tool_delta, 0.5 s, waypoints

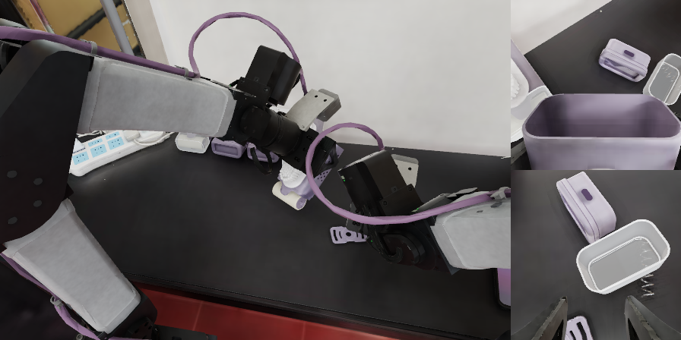R 178 500 329, 20 71 67, 94 5 -33, 38. L 77 436 414, 61 73 31, 59 -16 -79, 72. Camera 562, -6 75 65, 100 8 0

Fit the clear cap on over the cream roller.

R495514501491500500499 L505502502502511519459
